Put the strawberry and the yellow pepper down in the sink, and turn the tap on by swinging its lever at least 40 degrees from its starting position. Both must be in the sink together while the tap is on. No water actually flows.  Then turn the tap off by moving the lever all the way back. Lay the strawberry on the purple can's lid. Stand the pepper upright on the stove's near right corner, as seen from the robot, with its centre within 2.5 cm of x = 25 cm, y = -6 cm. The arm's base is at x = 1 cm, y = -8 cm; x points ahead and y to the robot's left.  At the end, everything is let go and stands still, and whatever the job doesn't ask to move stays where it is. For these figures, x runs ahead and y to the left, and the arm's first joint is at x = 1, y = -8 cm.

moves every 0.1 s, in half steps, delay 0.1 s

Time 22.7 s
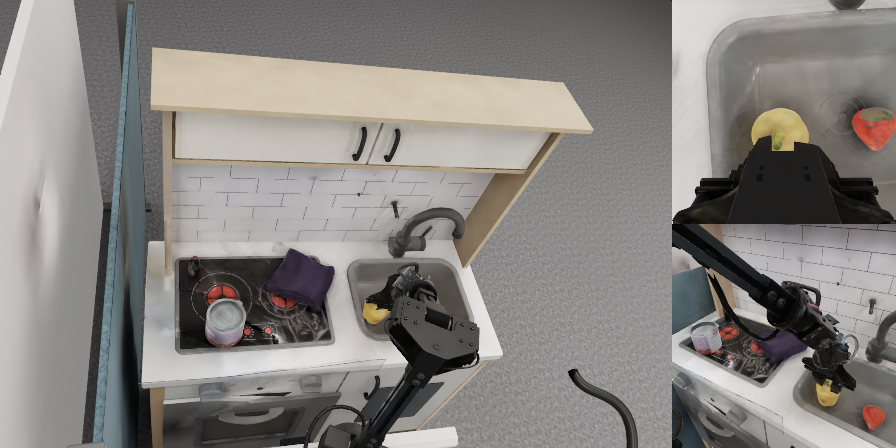C549 R576719383498592539400500495017

R524456537522506506518
R532470549529508509518
R539480555533512510510
R541486557533512510500
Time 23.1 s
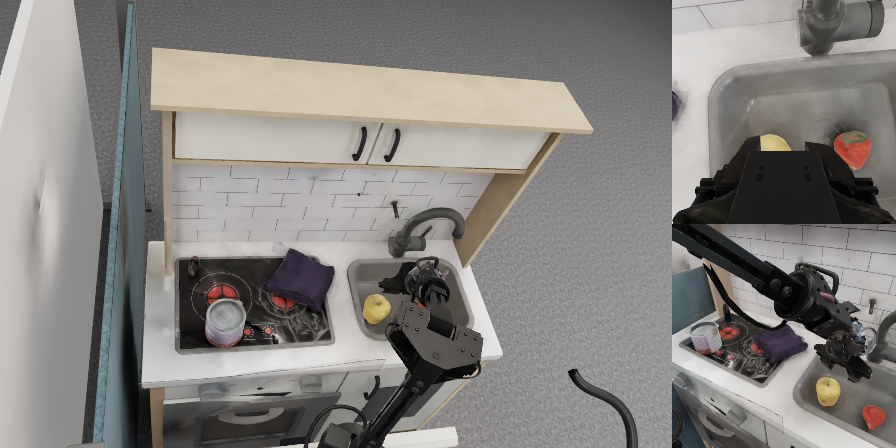C549 R579712390495585553400495498035

R541490557532512512500
R542490558534510513500
R539490558534508513500
R541488557532508515500
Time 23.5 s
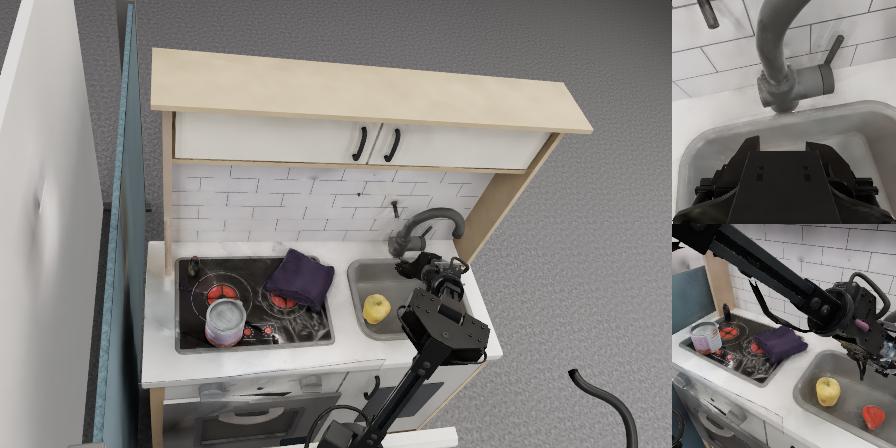C549 R587711402495568573401487504035

R535488557532506518500
R535488557534504519500
R521492534521502510500
R515496532518500507500
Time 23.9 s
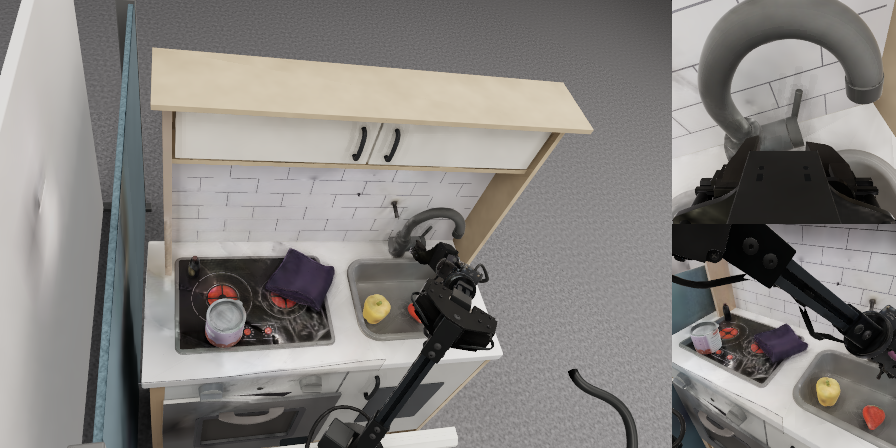C549 R594710413493551586403476506035

R514490542523500510500
R515492537521500510500
R508496531516498506500
R502494528516496503500
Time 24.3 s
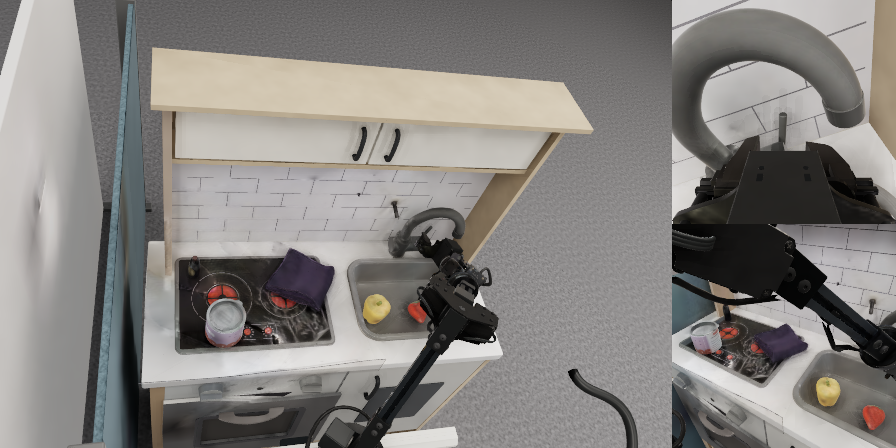C549 R597710419492542591405470505035

R499494526514496502500
R496496523511498502500
R497492521511498502500
R494492516507496501500
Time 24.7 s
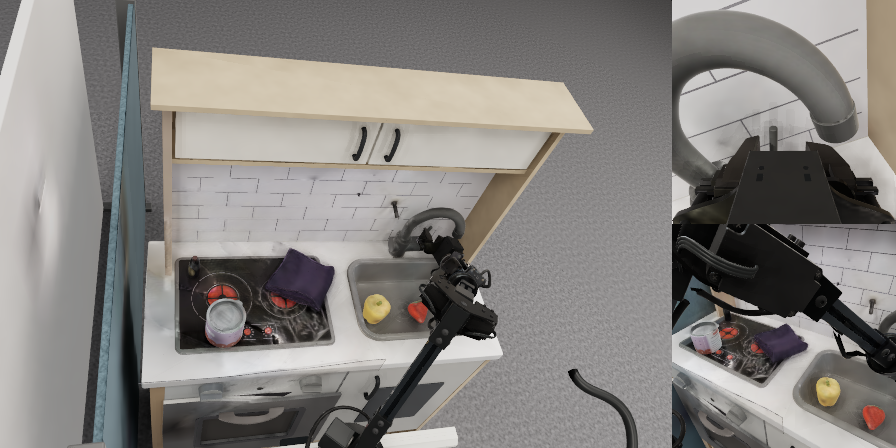C549 R598711424492534594405468504035

R493492518507496501500
R493492520510496501500
R491494519510496501500
R488492514507494501500
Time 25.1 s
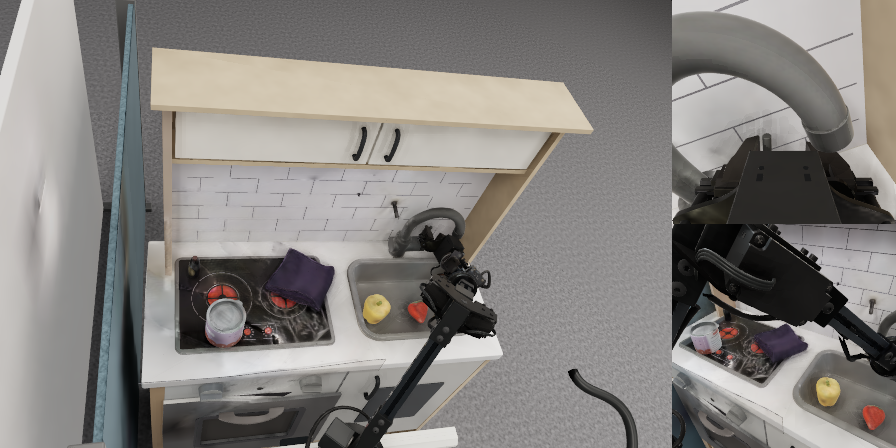C549 R599711426493532595406467504035

R489490509506494500500
R491492508504496501500
R489492509503494500500
R489488509504494498500
R489488506506494500500
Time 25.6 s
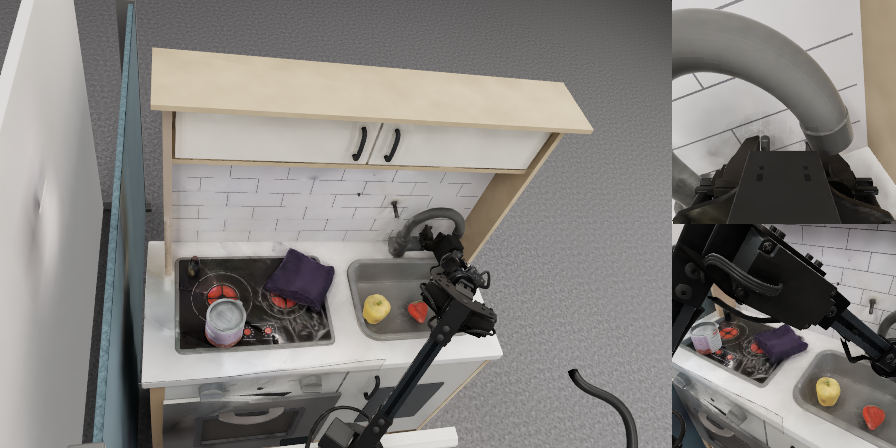C549 R599711427493530595406467503035

R490494505
R496494505
R499496502
hold
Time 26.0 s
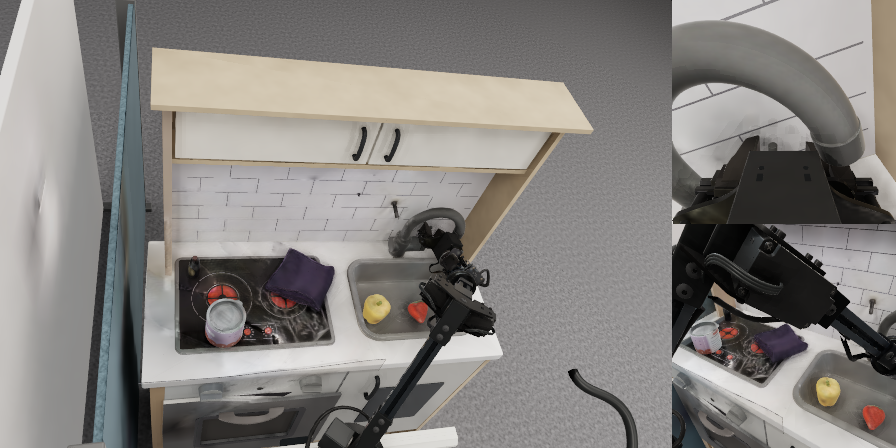C549 R598710427491528595406467501035

hold
hold
R500502500500500500495
R499500502500500500495
R500500500498500499495
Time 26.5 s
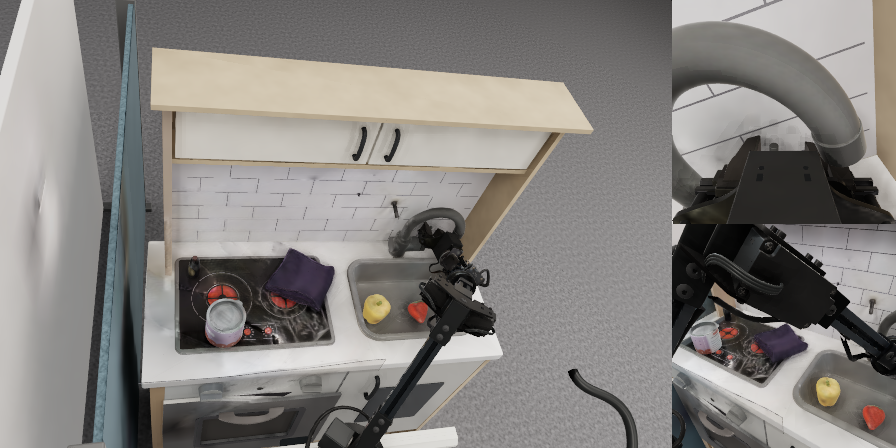C549 R598710428491528596406467500034

R501500498500502500495
R500500500500502500495
R500502500498500499495
R500500500500500500495
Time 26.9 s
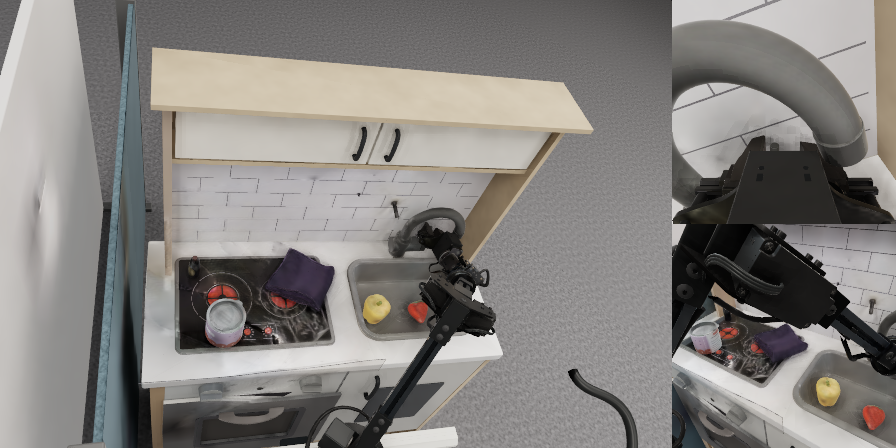C549 R598710428490528595406467500026

R501500498500500500495
R500500500500500500495
R500500500500500500495
R500500500500500500495
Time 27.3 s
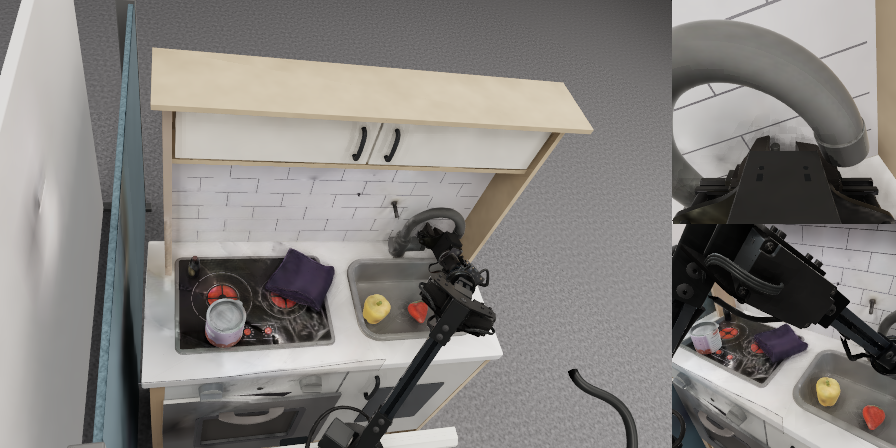C549 R598710428490528595406467500020

R503500500500502500495
R501500498500500500495
R501500498500500500495
R503500500500500500495
